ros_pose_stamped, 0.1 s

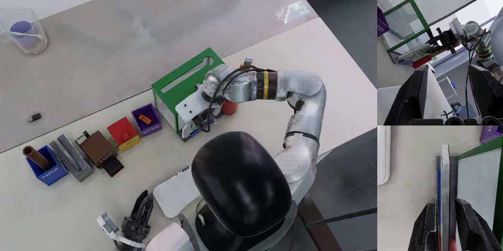R 273 -92 94, 3 26 -96, 99 14 7, 15. L 148 124 121, 63 -74 23, -47 -13 87, 40. Camera -51 124 968, 34 -19 -92, -49 -87 0
right_pose: {position: {x: 0.2731, y: -0.0919, z: 0.0937}, orientation: {x: -0.646, y: -0.752, z: -0.109, w: 0.076}}
right_gripper: {position: 0.0148}
left_pose: {position: {x: 0.1482, y: 0.1235, z: 0.1206}, orientation: {x: 0.617, y: 0.076, z: 0.429, w: 0.655}}
left_gripper: {position: 0.0395}

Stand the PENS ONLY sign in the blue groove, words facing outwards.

right_pose: {position: {x: 0.2729, y: -0.0985, z: 0.1137}, orientation: {x: -0.645, y: -0.753, z: -0.107, w: 0.076}}
right_gripper: {position: 0.0140}
left_pose: {position: {x: 0.1482, y: 0.1236, z: 0.1206}, orientation: {x: 0.617, y: 0.075, z: 0.429, w: 0.656}}
left_gripper: {position: 0.0398}
